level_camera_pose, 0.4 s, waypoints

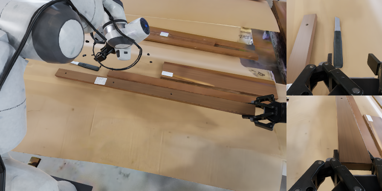R 413 633 377, -80 49 36, 29 -21 93, 49. L -228 658 729, -70 67 25, 33 0 94, 67. Camera 765, 0 82 58, 100 0 0
R603658344420549536529479593049 L443665432430567525533500594067

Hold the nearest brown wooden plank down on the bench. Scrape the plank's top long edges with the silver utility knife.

R606674344426561529536499593009 L443665431430567525534500594067
